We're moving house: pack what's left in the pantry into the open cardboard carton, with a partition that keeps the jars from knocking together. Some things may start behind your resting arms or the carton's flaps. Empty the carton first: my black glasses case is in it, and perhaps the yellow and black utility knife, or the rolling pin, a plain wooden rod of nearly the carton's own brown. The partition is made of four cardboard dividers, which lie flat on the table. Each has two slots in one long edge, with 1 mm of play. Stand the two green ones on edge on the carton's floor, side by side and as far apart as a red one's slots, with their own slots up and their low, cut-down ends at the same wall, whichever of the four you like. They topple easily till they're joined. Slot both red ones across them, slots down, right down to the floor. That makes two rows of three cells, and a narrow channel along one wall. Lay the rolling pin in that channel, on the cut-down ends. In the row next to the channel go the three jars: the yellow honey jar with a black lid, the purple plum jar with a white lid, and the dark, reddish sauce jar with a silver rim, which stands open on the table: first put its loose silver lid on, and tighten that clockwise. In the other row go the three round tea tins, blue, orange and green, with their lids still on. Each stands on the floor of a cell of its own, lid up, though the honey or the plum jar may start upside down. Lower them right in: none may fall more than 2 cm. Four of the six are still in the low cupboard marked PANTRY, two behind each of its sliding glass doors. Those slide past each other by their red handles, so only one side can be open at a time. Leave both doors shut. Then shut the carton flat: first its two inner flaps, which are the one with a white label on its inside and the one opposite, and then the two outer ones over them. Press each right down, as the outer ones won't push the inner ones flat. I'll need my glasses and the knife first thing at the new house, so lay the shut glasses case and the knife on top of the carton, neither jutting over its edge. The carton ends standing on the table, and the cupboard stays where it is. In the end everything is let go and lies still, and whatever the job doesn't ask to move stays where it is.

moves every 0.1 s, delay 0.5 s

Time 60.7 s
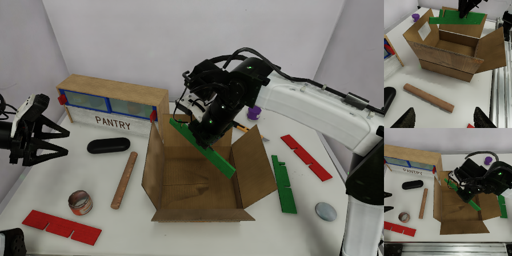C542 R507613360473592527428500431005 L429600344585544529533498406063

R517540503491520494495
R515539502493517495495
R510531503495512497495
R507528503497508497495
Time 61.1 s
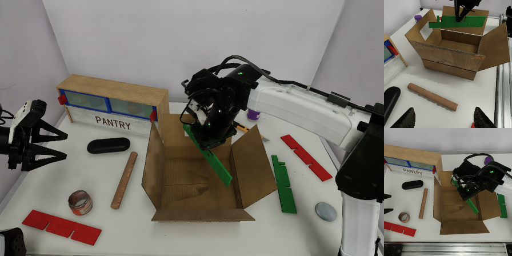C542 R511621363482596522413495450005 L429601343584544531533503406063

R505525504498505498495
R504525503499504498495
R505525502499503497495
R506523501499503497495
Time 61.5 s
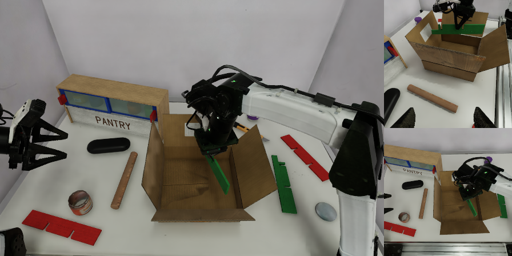C542 R515631364490598517405496468005 L429601344585542531533502406063

R507521500499502497495
R508521499498502496495
R509520498498502496495
R508518499498502496495
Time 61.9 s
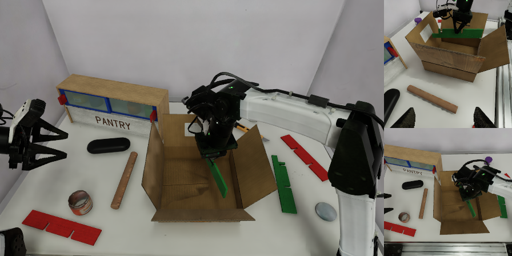C542 R515635364490598516405495470005 L429601344586542531533502406063

R508517499498502496495
R508514499498502496495
R508513499499502496495
R508513499499502496495
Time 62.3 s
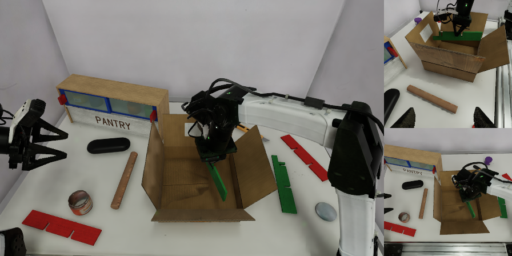C542 R516638364491598516404496471005 L429601344586542530533502406063

R508513499499502497495
R507511500499501497495
R505507501
R502502502
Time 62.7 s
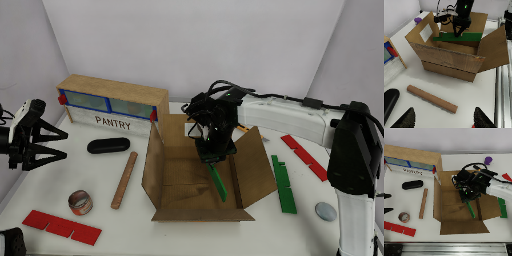C542 R516639364491598515404496471005 L429601344586542530533502406063

R501500501
hold
hold
hold
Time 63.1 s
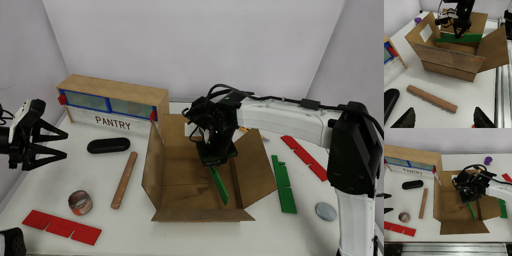C542 R517642363493599514404497472005 L429601344586542530533502406063

hold
hold
R500500500500499502495
R500501501500499504495
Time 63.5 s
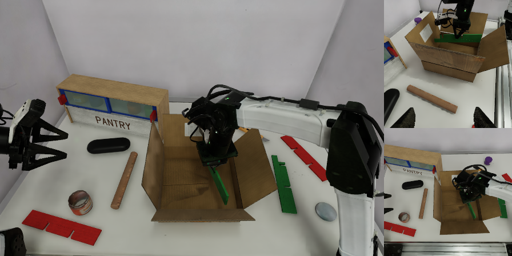C542 R518642364494599514404498472005 L429601344586542530533502406063

R500505501500499504495
R499504502501499504495
R496503502501500504495
R495502501502501505495
R495502501501506505495
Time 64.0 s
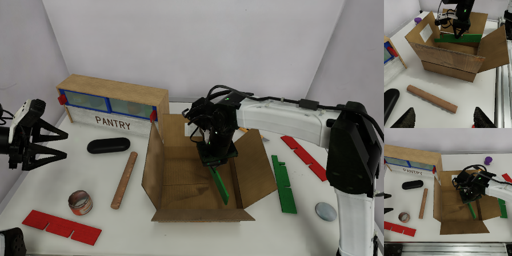C542 R518644364495599514404499472005 L429601344586542530533502406063

R496504501501509504495
R495502502501513504495
R495503502501514504495
R497506501501515503495
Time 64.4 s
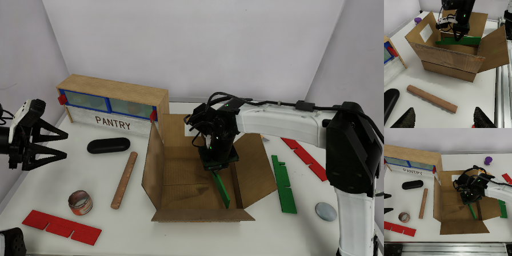C542 R519648364495599514404499473005 L429601344586542530533502406063

R498508501501515502495
R498510501501513501495
R497511501501512501495
R496514500500508500495
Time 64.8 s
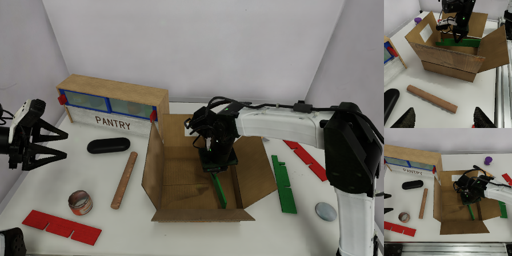C542 R519650364494599514402497481005 L429601344586542530533502406064

R496516499500504500495
R496516499
R496514498
R495510499
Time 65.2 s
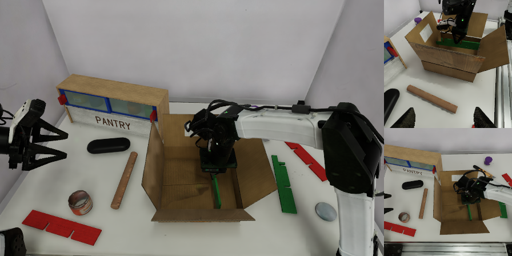C542 R519652365495599516400496494005 L429601344586542530533502406064

R494509499
R495509499
R496508498
R497509497
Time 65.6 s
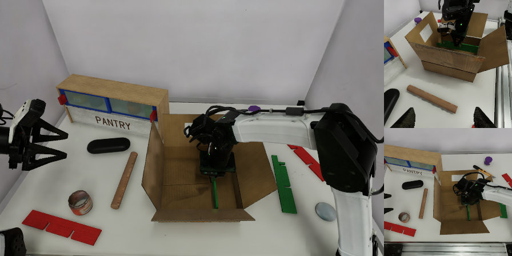C542 R520657365496599515400496499005 L429601344586542530533502406064

R497509497500500499495
R497507497
R497505497
R496502497
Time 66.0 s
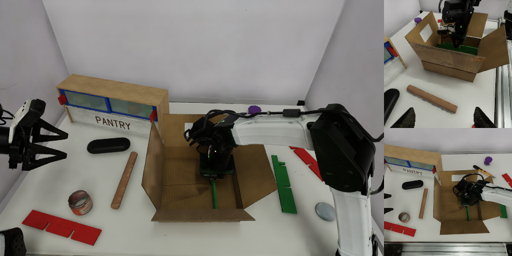C542 R520659365495599516400496499005 L429601344586542530533502406064

R496501497
R496501497
R496501497
R497501497
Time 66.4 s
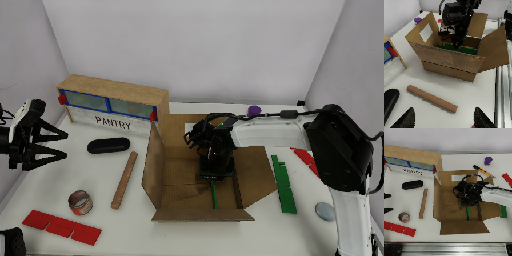C542 R520661365496599516400496500005 L429601344586542530533502406064

R498500499
hold
hold
hold
R498497499498500502495
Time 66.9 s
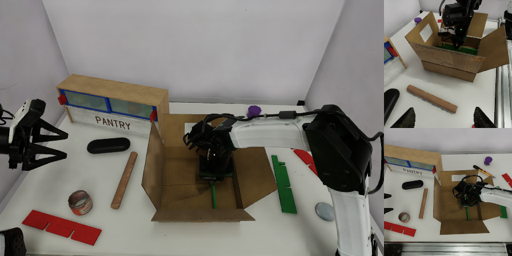C542 R519662364496599516400496500005 L429601344586542530533502406064

R496493499497500504495
R496493499497500505495
R495494499497500506495
R496496499497500505495
R497499498497500505495
R496499498497500504495
R497499498497499504495
R498499497497499504495
R499499498497500503495
R499499497497500503495
R499499498497500503495
R499499497497499503495
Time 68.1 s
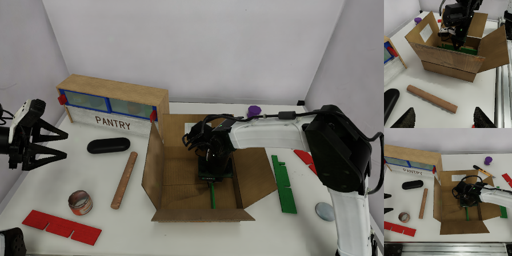C542 R519662364496599516400496500005 L429601344586542530533502406064

R499499497497499503495
R499499497497499503495
R499500497
R499501497
R499501497
R499501497
R499501497
R499497498499499501495
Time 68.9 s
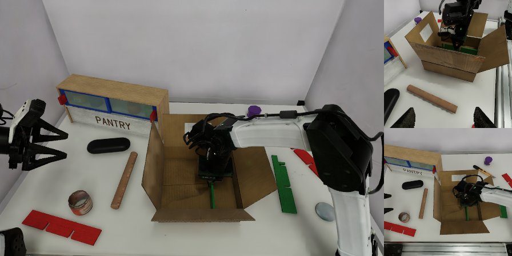C542 R518661364493599514400493501005 L429601344586542530533502406064

R499493499499499503495
R499494499499500503495
R498496500
R499499499
R500502499500499500495
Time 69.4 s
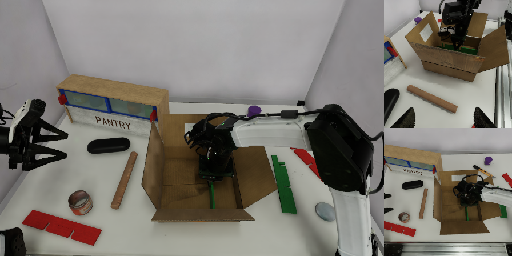C542 R518661364492599514400492501005 L429601344586542530533502406064

R500502499
R500502499
hold
hold
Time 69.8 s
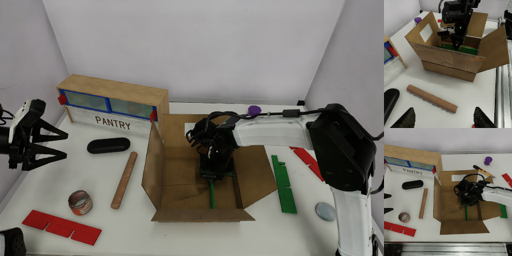C542 R518661365490599513401490501005 L429601344586542530533502406064

hold
hold
R501500499501499496495
R502498499502499493495
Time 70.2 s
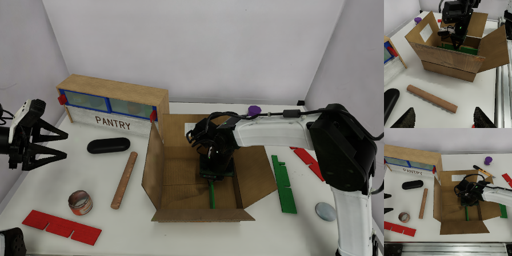C542 R518661365489599513401489501005 L429601344586542530533502406064

R502497499503499491495
R502496500504499490495
R502498501505500490495
R503499502505500491495
R505501503505501492495
R505503503504501492495
R505503503504501493495
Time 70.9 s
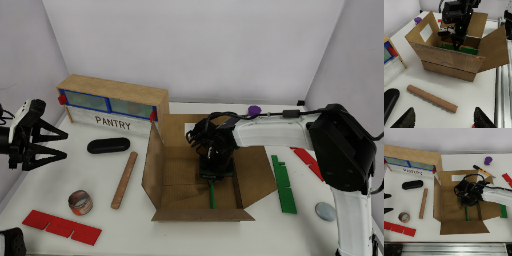C542 R518661364490599513400490499005 L429601344586542530533502406064

R505502502503502493495
R506502502503502493495
R506502502503502493495
R506502502503502493495
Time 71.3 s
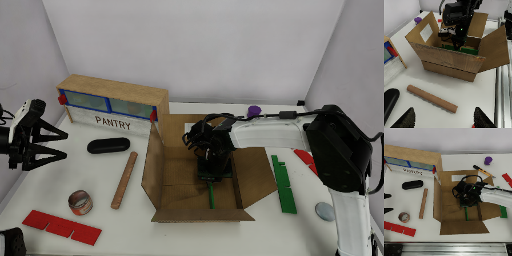C542 R517661364493599514400493498005 L429601344586542530533502406064

R506502502502502493495
R505501503502502494495
R505500503502502496495
R504500503501502498495
R504500502
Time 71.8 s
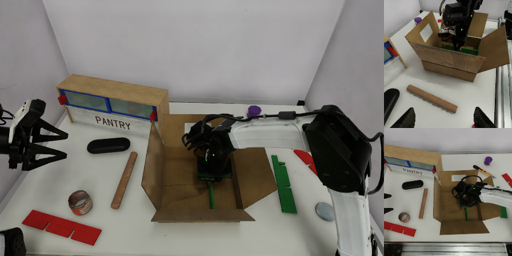C542 R517661364494599515400494497005 L429601344586542530533502406064

R503500502
R503500502
R503500502
R503500502
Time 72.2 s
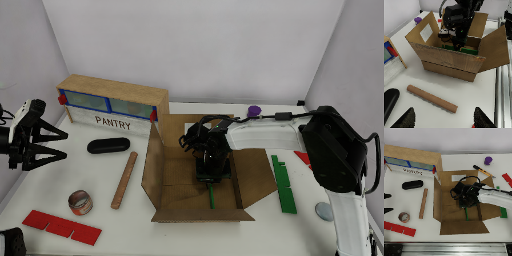C542 R517662363497599516400498496005 L429601344586542530533502406064

R503500501
R502500501
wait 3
R501500500500500500525
R501500500500500500525
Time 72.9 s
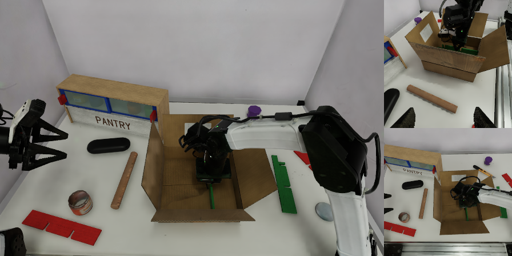C542 R518662364498599516400498497005 L429601344586542530533502406064

R500500500500500500522
R496496504
R495495505503499503500
R495495505503499503500
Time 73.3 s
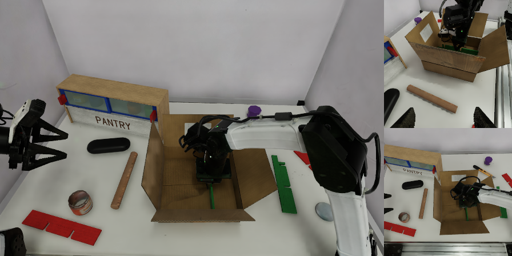C542 R518662363498599516400498498006 L429601344586542530533502406064

R495495505503499503500
R500485501501499501500
R505476496499499498500
R506458496
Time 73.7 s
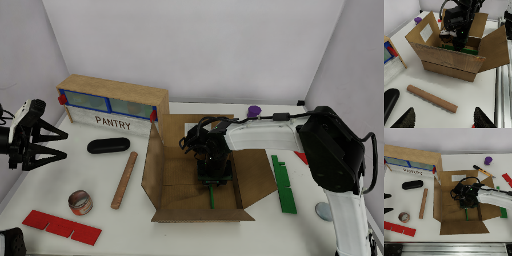C542 R519663362501599514400502499030 L429601344586542530533502406064

R504440498500498499500
R501426512506498504538
R503421523510498508538
R511425535514499509524
R517431544516500509500
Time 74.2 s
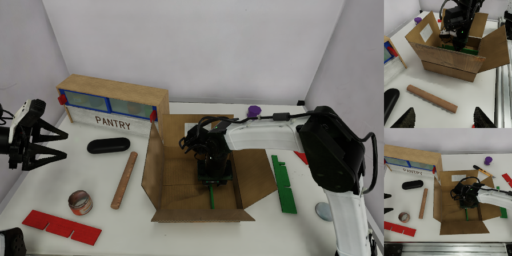C542 R520662362502599513400503499030 L429601344586542530533502406064

R524437547518501508500
R527440547519501507500
R531441546520501506500
R532439547521502506500
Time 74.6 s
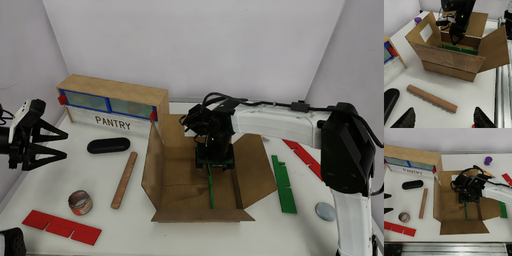C542 R518644366497598519400497499067 L429601344586542530533502406064

R532444543520502504500
R532451537518502503500
R530457532516501501500
R533466527513501500500
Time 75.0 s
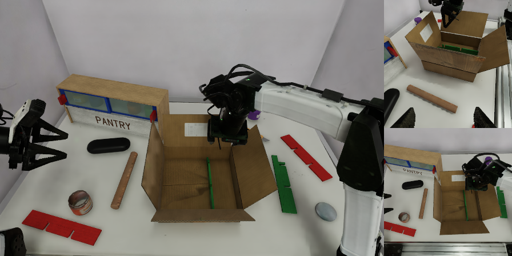C542 R528628382492594534401490504067 L429601344586542530533502406064

R536471525511502498500
R539474523510503497500
R541481519508503496500
R541487515505502496500
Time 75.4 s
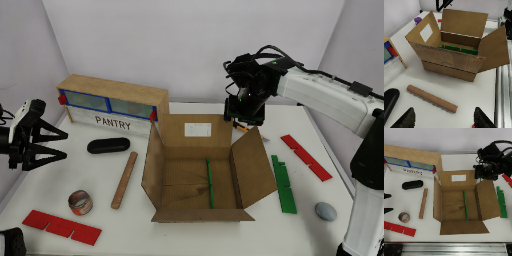C542 R538619392492589545401487507067 L429601344586542530533502406064

R542492512504502495500
R541501507500502495500
R540509503498501494500
R538512501496500494500
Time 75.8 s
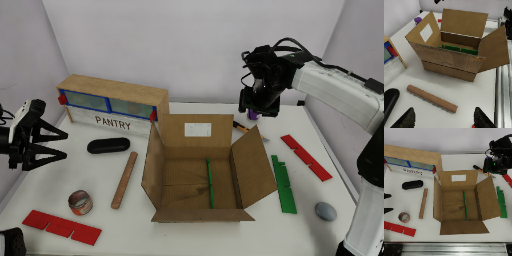C542 R552615399498587550401490513067 L429601344586542530533502406064

R535519496493499495500
R531522493492498496500
R528527489489497497500
R520533485487496500500
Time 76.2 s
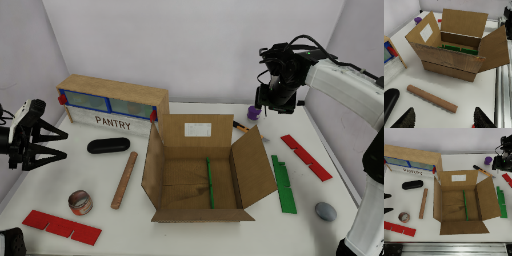C542 R566617402505587548402495519067 L429601344586542530533502406064

R514536482485495502500
R510541479483494503500
R503545476481493505500
R499548475480492506500
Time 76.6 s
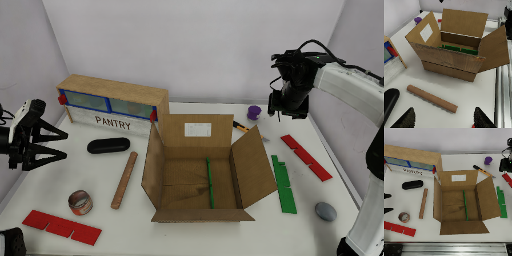C542 R577623401511590541403502522067 L429601344586542530533502406064

R496545475482493507500
R492545474482493508500
R490542474484493508500
R490534479487494508500
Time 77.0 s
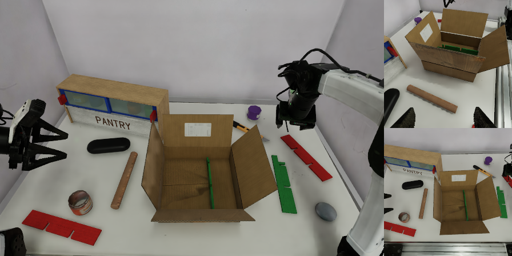C542 R584632396511595530402505521067 L429601344586542530533502406064

R491532484490495507500
R492528490493496506500
R493526493495496505500
R493522495496497505500
